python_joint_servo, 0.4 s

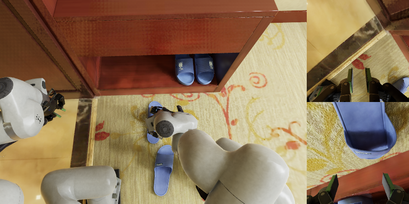R joints -37 -29 89 -166 -22 180 -73, 331 -54 96, 51 -9 -85, 45 88 17, 87. L joints -1 -53 23 -161 18 118 -42, 306 426 299, 17 0 -99, 76 -64 13, 27. Camera -31 43 1086, 40 -4 -92, -11 -99 0
right.servo_j([-0.653, -0.499, 1.548, -2.895, -0.378, 3.137, -1.270])
right.gripper.move(0.087)
left.servo_j([-0.023, -0.931, 0.408, -2.808, 0.312, 2.067, -0.735])
left.gripper.move(0.027)

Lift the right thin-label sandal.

right.servo_j([-0.427, -0.538, 1.492, -2.939, -0.439, 3.053, -1.277])
right.gripper.move(0.088)
left.gripper.move(0.028)
